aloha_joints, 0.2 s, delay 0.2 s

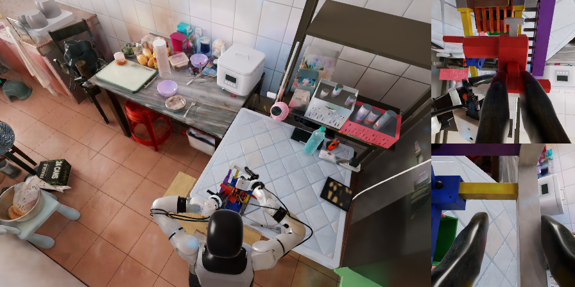R joints -58 -60 41 -22 11 36 14, 387 -84 208, 83 44 -35, 48 -23 84, 44. L joints -97 67 -73 -42 48 -19 -62, 268 7 200, 66 -40 -64, 50 86 -3, 10. Camera -139 36 1199, 57 3 -82, 8 -100 2
[-1.699, 1.173, -1.280, -0.740, 0.834, -0.339, -1.083, 0.12, -1.017, -1.050, 0.720, -0.385, 0.185, 0.624, 0.240, 0.54]

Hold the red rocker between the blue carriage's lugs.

[-1.699, 1.173, -1.280, -0.740, 0.834, -0.339, -1.083, 0.00, -0.994, -1.092, 0.683, -0.472, 0.207, 0.669, 0.224, 0.54]
